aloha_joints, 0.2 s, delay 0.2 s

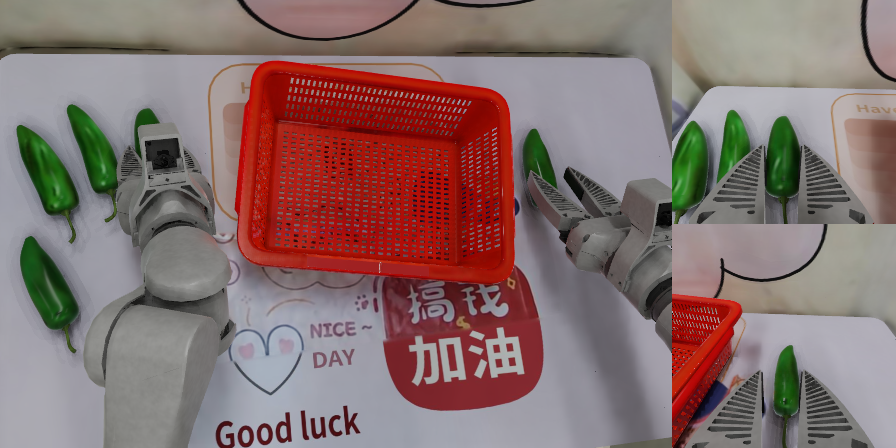R joints -89 -13 16 -128 12 -61 9, 526 -351 61, 77 0 -64, 0 -100 -1, 48. L joints 62 3 11 -104 -25 66 33, 632 177 30, 68 10 -73, 5 -99 -9, 45. Camera 328 129 799, 23 -21 -95, -17 -97 18
[1.087, 0.046, 0.198, -1.817, -0.433, 1.158, 0.583, 0.38, -1.555, -0.219, 0.276, -2.235, 0.214, -1.061, 0.149, 0.40]

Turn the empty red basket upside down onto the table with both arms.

[1.210, 0.082, 0.234, -2.027, -0.407, 1.098, 0.608, 0.46, -1.555, -0.219, 0.276, -2.235, 0.214, -1.061, 0.149, 0.41]
